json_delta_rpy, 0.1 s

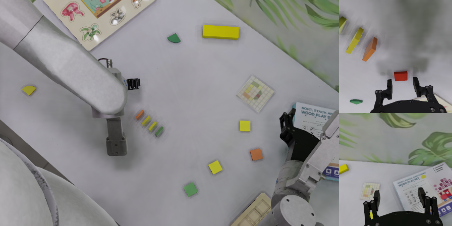R 462 -205 193, 80 16 -57, 17 -98 -3, 71. L 320 182 31, 27 23 -94, -68 73 -2, 40. Camera 166 -95 1004, 17 14 -98, 63 -77 0

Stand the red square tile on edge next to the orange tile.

{"left": {"position": {"x": 1.8, "y": 0.0, "z": 1.0}}}
